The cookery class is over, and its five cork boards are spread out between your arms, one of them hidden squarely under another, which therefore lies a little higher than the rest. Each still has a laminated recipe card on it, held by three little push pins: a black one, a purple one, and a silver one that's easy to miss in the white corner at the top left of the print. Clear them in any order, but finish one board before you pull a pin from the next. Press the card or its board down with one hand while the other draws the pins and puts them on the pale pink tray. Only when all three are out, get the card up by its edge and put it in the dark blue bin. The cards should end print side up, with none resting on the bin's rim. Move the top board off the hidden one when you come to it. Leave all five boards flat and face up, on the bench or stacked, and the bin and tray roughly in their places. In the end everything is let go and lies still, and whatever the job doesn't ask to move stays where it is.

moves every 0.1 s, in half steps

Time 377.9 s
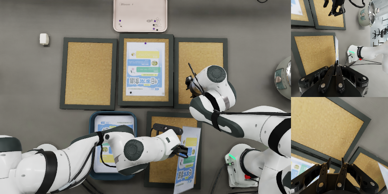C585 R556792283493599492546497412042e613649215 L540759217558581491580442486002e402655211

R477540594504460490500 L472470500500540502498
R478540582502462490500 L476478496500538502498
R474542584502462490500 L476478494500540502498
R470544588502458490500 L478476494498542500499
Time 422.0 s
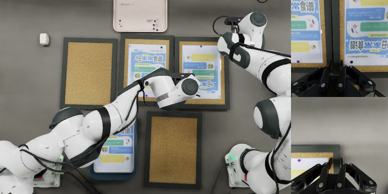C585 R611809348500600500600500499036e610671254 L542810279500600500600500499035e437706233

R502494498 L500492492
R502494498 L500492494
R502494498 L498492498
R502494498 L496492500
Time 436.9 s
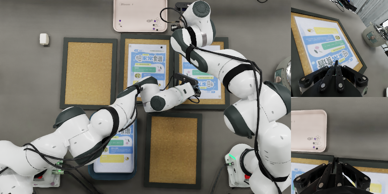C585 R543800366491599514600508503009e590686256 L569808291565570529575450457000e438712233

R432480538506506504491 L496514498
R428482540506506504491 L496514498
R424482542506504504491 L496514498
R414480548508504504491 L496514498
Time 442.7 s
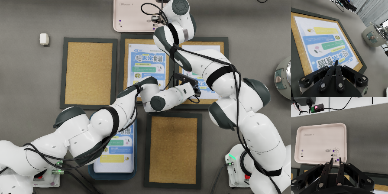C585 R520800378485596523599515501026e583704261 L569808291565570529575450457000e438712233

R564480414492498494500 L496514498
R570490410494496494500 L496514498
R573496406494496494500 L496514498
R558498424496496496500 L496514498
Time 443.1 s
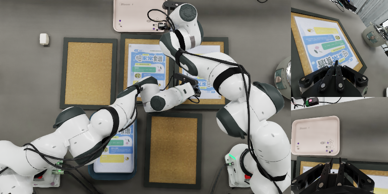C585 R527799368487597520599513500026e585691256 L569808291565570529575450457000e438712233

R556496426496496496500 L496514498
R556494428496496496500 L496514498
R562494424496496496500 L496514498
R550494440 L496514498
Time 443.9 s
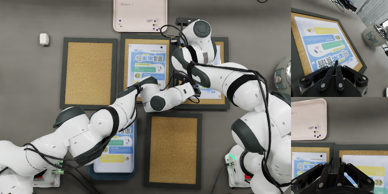C585 R544800346491598515600510499026e592672245 L569808291565570529575450457000e438712233

R550490444498496496500 L496514498
R552488442 L496514498
R558490436498496496500 L496514498
R546488450 L496514498
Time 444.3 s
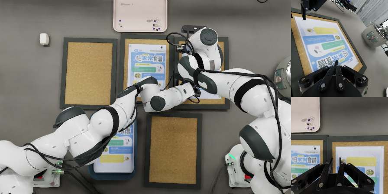C585 R552800336492599513600508499026e595667241 L569808291565570529575450457000e438712233

R548486448 L496514498
R548486446498496498500 L496514498
R556488440 L496514498
R544486454 L496514498
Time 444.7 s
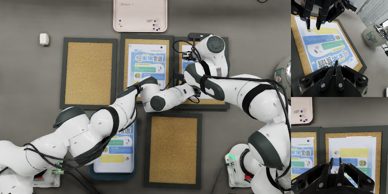C585 R559801328494599510600507499026e599662237 L569808291565570529575450457000e438712233

R546484452500496498500 L496514498
R548484448 L496514498
R554486442498496498500 L496514498
R542484456 L496514498
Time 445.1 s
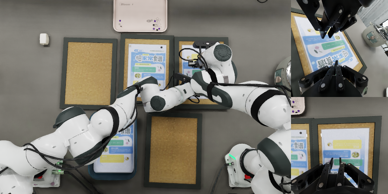C585 R568801317495600508600505499026e604657231 L569808291565570529575450457000e438712233

R544484454 L496514498
R546482454500496500500 L496514498
R552484446500496498500 L496514498
R542482460 L496514498
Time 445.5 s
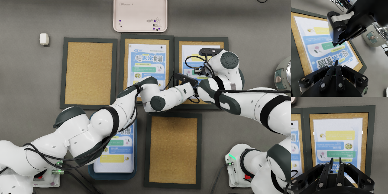C585 R576801307497600505600503500026e609654227 L569808291565570529575450457000e438712233

R542480458500498500500 L496514498
R544480454 L496514498
R550482448500500500500 L496514498
R540482462 L496514498
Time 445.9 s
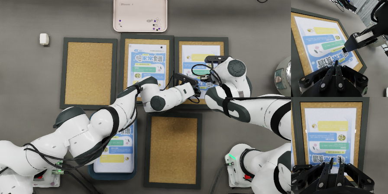C585 R584802298498600503600502502026e615651222 L569808291565570529575450457000e438712233

R540480458500502500500 L496514498
R540480458 L496514498
R548480450500504500500 L496514498
R536480464 L496514498
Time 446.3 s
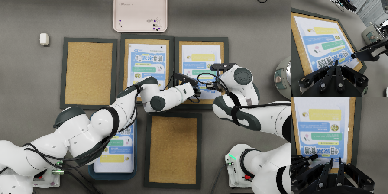C585 R591802288500600501600500502026e621648218 L569808291565570529575450457000e438712233

R536482468 L496514498
R532484476502504502500 L496514498
R534488480 L496514498
R526488494 L496514498
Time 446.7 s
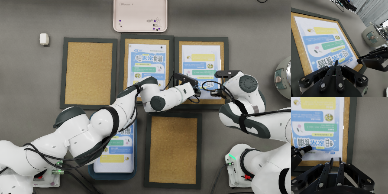C585 R596803280501600499600499502026e626647214 L569808291565570529575450457000e438712233

R520494504504504502500 L496514498
R514498512504504502500 L496514498
R512502516504504502500 L496514498
R512502520504504500500 L496514498
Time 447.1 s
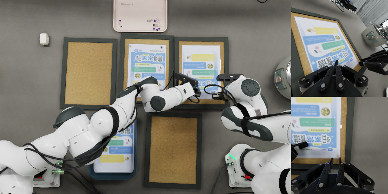C585 R598804276500600498600500502026e627647213 L569808291565570529575450457000e438712233

R510500526 L496514498
R508502530 L496514498
R506506534506502500500 L496514498
R506512534 L496514498
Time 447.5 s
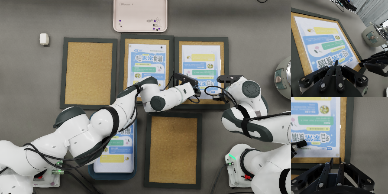C585 R599805275500600499600500501026e627647213 L569808291565570529575450457000e438712233

R506516534 L496514498
R508514534 L496514498
R506510536 L496514498
R504506538 L496514498
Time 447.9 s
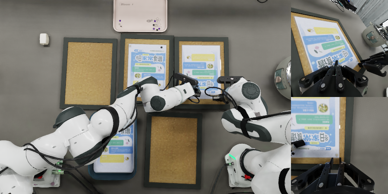C585 R599807275500600499600500501026e626647214 L569808291565570529575450457000e438712233

R502504538 L496514498
R502502538 L496514498
R502502536 L496514498
R502502528 L496514498
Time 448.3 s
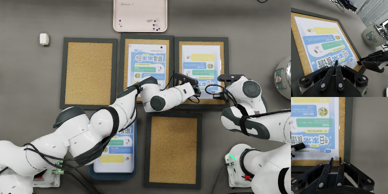C585 R600807277499600500600501501026e625647215 L569808291565570529575450457000e438712233

R500502518 L496514498
R498502506 L496514498
L496514498
R498498496 L496514498
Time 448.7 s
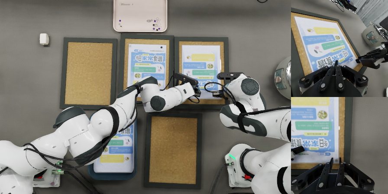C585 R600807280501600501600499501026e623648217 L569808291565570529575450457000e438712233

R498496496 L496514498
R500496496 L496514498
R500496496 L496514498
R500496496 L496514498
R500496496 L496514498
R498496496 L496514498
R498496496 L496514498
R498498496 L496514498
R498498496 L496514498
R498500496 L496514498
R498500494 L496514498
R498502494 L496514498
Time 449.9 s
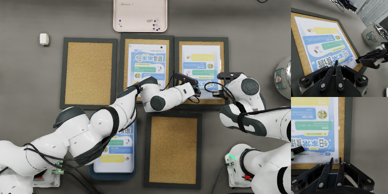C585 R600808280501600501600499500026e623648217 L569808291565570529575450457000e438712233

R498504496 L496514498
R498504496 L496514498
R500506498500500502500 L496514498
R500508498 L496514498
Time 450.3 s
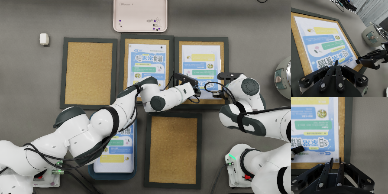C585 R600808279500600500600500500026e623648217 L569808291565570529575450457000e438712233

R500508498 L496514498
R500510500 L496514498
R500510500 L496514498
R500510500 L496514498
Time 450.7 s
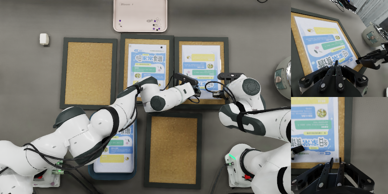C585 R600808279499600500600501499026e623648217 L569808291565570529575450457000e438712233

R500512500 L496514498
R500512500 L496514498
R500512500 L496514498
R502510502 L496514498
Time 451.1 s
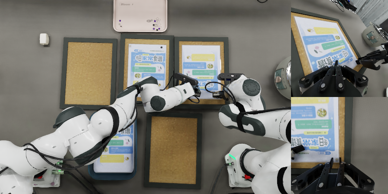C585 R599808279498600500600502499026e623648217 L569808291565570529575450457000e438712233

R502510502 L496514498
R502510502 L496514498
R500508502 L496514498
R500506502498500498474 L496514498
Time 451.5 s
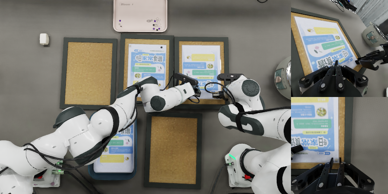C585 R600809279499600500600501500026e622648218 L569808291565570529575450457000e438712233

R500502504498500498474 L496514498
R500500504498500500475 L496514498
R502502502498500498491 L496514498
R502502502498500498491 L496514498
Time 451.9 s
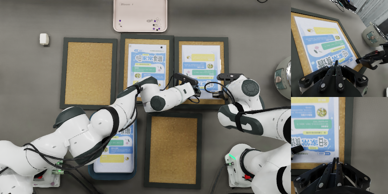C585 R599809279499600501600501500009e621648218 L569808291565570529575450457000e438712233

R502502502498500498491 L496514498
L496514498
L496514498
L496514498
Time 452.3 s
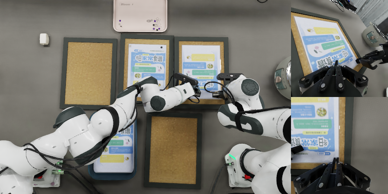C585 R599809279499600500600501500009e621649218 L569808291565570529575450457000e438712233

L496514498
L496514498
L496514498
L496514498
L496514498
L496514498
L496514498
L496514498
L496514498
L496514498
L496514498
L496514498
L496514498
L496514498
R502490500 L496514498
R502478500 L496514498
R502460502 L496514498
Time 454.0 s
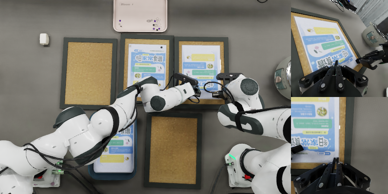C585 R599809279501600499600499501009e622648218 L570808291565570529575450457000e438712233

R502444502 L496514498
R492430514504504504491 L496514498
R486420524506504508491 L496514498
R468430544508504510491 L496514498
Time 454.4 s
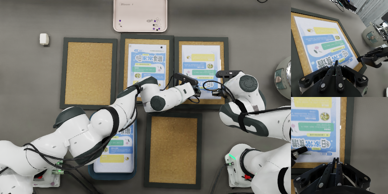C585 R598804282502600499600498502009e624648216 L570808291565570530575450457000e438712233

R454444556508504510491 L496514498
R448460562508504508491 L496514498
R440474566508502508491 L496514498
R438486572506500506491 L496514498
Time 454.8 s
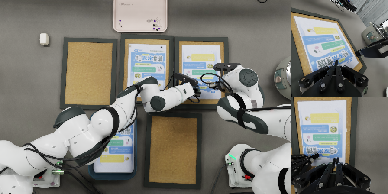C585 R591798291497600504600503500009e624648215 L570808291565570530575450457000e438712233

R440494578506500504491 L496514498
R454498566 L496514498
R452500568506500502491 L496514498
R450498572506500504491 L496514498
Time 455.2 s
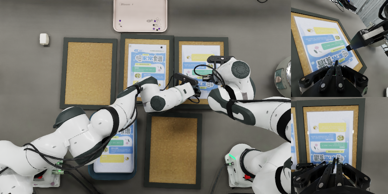C585 R583799300496600506600504500009e616650221 L570808291565570530575450457000e438712233

R444492580508500506491 L496514498
R454490568508500504491 L496514498
R454490572508500504491 L496514498
R452490574508500504491 L496514498
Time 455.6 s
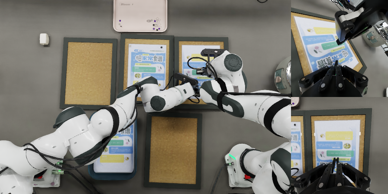C585 R575799309495600509600505501009e609653226 L570808291565570530575450457000e438712233

R444488582508500506491 L496514498
R456486570508500506491 L496514498
R456488574508500506491 L496514498
R456486578508502506491 L496514498
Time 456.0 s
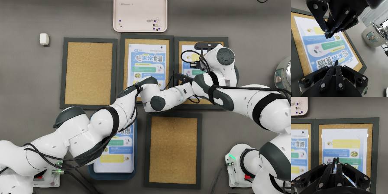C585 R567799318493599512600507501009e603657230 L570808291565570530575450457000e438712233

R452484588508502506491 L496514498
R462482574506502506491 L496514498
R458484578506500506491 L496514498
R456484580506500506491 L496514498
